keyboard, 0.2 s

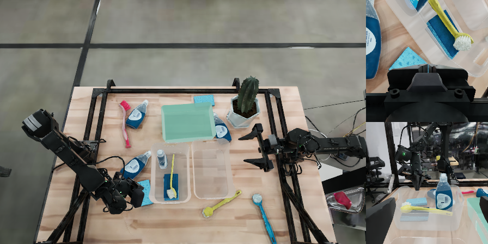R 229 833 273, -99 -3 -11, -11 4 99, 80. L -175 965 154, 60 79 13, 70 -44 -57, 0. Camera 1043, 0 91 42, 100 0 0

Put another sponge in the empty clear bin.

L> d2 f11 s2 e1
